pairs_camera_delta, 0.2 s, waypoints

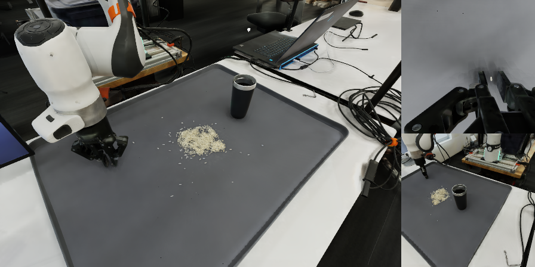R -252 79 543, -2 69 72, 99 -9 12, 19. Camera 463, 2 -69 -72

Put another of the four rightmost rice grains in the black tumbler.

position x=+2 y=-1 z=+1 rotation rx=+0.1 ry=+0.1 rz=-0.2 grip=-19
